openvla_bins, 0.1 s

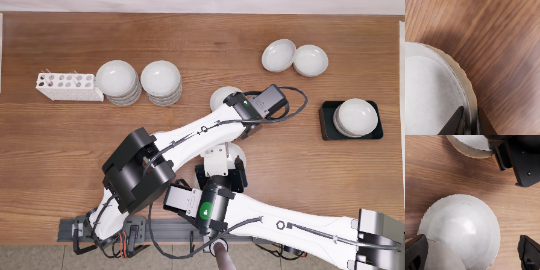R 58 68 656, 21 -48 85, 95 -12 -30, 71. L 112 -56 755, 7 -13 99, 55 83 7, 11. Camera 785, 1 -28 -96

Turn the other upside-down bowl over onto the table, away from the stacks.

128 128 128 128 128 128 187 128 129 130 128 128 128 0
